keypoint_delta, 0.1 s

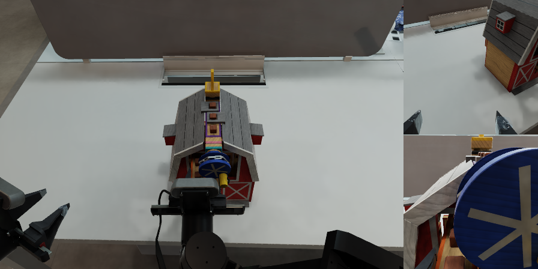R -25 510 324, 1 -8 100, 100 1 -1, 31. L -292 484 252, 47 30 83, 87 0 -49, 59. Camera 701, -3 77 64, 100 3 0

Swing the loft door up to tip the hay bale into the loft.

R500499501504499499495498499 L500500500504500498496500502
